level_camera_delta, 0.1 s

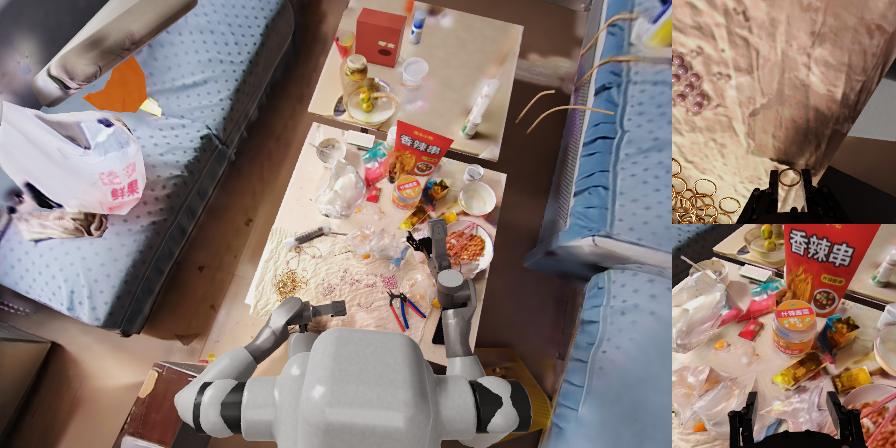R 261 1186 404, -12 59 80, 99 0 16, 70. L -122 1377 155, 1 100 0, 18 0 -98, 23. Camera 1389, -1 94 34, 100 1 0

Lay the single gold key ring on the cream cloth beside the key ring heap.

L499500499500500500513
